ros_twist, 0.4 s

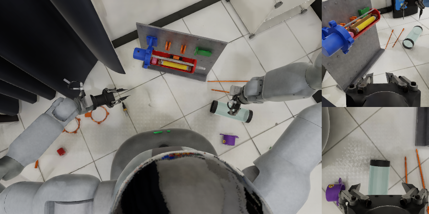R 319 -346 207, 3 4 -100, 97 -24 2, 95. L 384 167 286, 34 -77 -54, -94 -29 -17, 29. Camera 123 19 1268, 18 -1 -98, -6 -100 0

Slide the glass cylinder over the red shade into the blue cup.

right_twist: {linear: {x: -0.042, y: -0.140, z: -0.183}, angular: {x: 0.38, y: -0.07, z: -0.14}}
right_gripper: {position: 0.096}
left_twist: {linear: {x: 0.000, y: 0.000, z: 0.000}, angular: {x: 0.00, y: 0.00, z: 0.00}}
left_gripper: {position: 0.029}
